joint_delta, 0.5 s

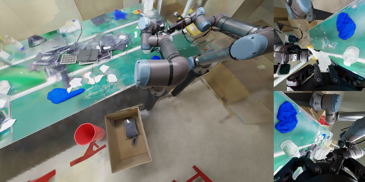R joints 80 -118 137 -108 -22 -27, 334 57 1100, 17 91 -37, -39 41 82, 88. L joints 62 -112 135 -156 -122 -28, 377 66 1095, 28 -74 -61, 31 67 -67, 27. Camera -263 629 1728, 34 -17 -93, -46 -89 0

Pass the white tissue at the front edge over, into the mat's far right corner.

R499499500501501499421 L496500500498505496473
